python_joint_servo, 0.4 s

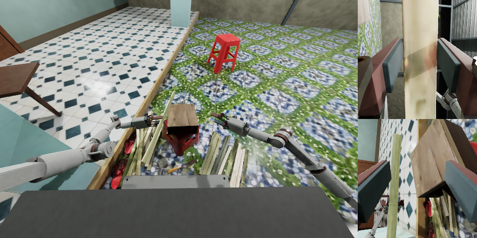R joints 117 -40 -123 -112 55 37 75, 564 -228 533, 72 56 -41, -12 -48 -87, 55. L joints -124 -93 79 -27 -91 97 25, 611 94 456, 2 -97 23, 6 23 97, 34. Torso joints 151. Base. Camera 117 0 1095, 61 -2 -79, -2 -100 2
right.servo_j([2.043, -0.694, -2.145, -1.963, 0.960, 0.650, 1.301])
right.gripper.move(0.055)
left.servo_j([-2.166, -1.626, 1.387, -0.473, -1.595, 1.695, 0.434])
left.gripper.move(0.034)
torso.move(0.151)
base.move(0.000, 0.000, 0.000)

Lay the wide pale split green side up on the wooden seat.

right.gripper.move(0.056)
left.servo_j([-2.185, -1.635, 1.383, -0.421, -1.607, 1.701, 0.457])
left.gripper.move(0.016)
